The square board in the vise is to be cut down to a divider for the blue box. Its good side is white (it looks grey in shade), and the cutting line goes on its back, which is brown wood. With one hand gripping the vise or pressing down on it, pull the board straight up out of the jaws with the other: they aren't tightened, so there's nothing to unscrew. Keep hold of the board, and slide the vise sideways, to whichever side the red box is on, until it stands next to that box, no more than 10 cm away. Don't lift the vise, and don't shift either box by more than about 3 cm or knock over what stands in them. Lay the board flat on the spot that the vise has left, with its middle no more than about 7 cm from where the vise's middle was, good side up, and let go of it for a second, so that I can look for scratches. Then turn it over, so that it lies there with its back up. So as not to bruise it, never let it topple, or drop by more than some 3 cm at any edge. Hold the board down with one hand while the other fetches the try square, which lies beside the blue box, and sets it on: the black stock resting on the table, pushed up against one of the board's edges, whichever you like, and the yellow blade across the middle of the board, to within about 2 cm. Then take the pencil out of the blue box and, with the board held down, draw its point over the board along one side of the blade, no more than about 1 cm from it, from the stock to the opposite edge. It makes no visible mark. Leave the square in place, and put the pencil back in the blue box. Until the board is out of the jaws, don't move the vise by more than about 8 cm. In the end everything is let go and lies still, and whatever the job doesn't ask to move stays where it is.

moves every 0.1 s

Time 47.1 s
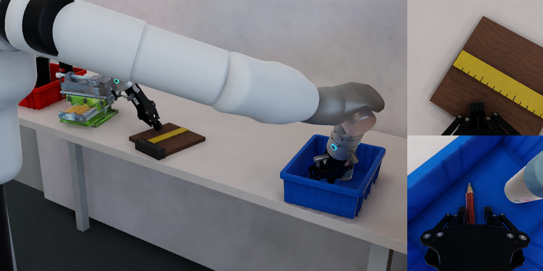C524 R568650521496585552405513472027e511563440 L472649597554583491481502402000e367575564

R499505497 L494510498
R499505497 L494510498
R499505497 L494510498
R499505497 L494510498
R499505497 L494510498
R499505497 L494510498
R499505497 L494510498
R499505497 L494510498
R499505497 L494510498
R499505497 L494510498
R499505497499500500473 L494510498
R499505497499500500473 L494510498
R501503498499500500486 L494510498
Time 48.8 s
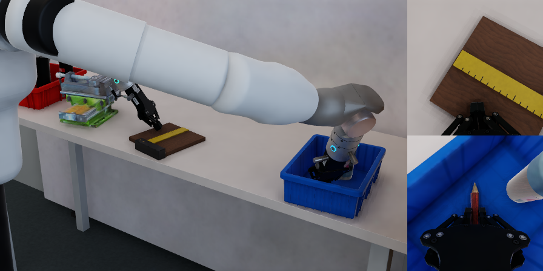C524 R567650520496586551405512471011e511563440 L472649597554583491481502402000e367575564

R500490498 L494510498
R501473499 L494510498
R502457501 L494510498
R498445505501498498490 L494510498
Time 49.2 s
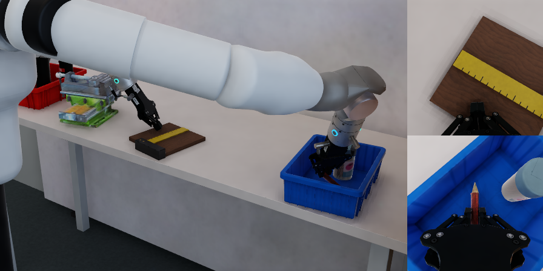C524 R567640519496587549405512471011e513558436 L472649597554583491481502402000e367575564

R494441508500496498490 L494510498
R473452520495487495490 L494510498
R456465529490479491490 L494510498
R438476539488472488490 L494510498
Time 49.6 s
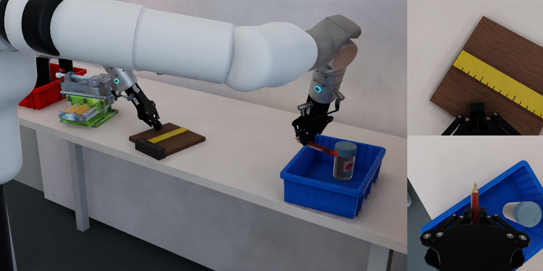C524 R554624526495593537415516450011e514551435 L472649597554583491481502402000e367575564

R433480543489469485490 L494510498
R428486544491468483490 L494510498
R429490544493468482490 L494510498
R428496543496469482490 L494510498
